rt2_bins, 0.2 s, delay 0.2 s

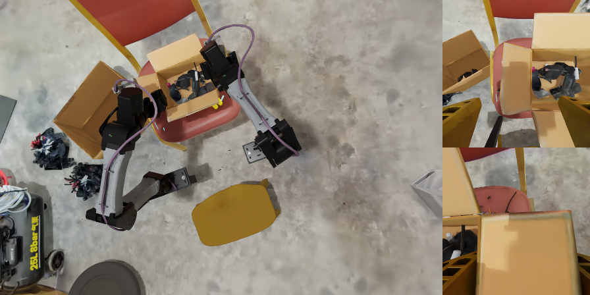R 335 -157 619, 57 8 -82, 0 -99 -10, 73. L 269 110 726, 60 -6 -80, 0 -100 7, 94. Camera -76 -195 1659, 11 12 -99, -34 -93 -16

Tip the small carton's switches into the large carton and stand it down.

0 128 128 128 128 128 128 87 140 127 113 125 125 124 0
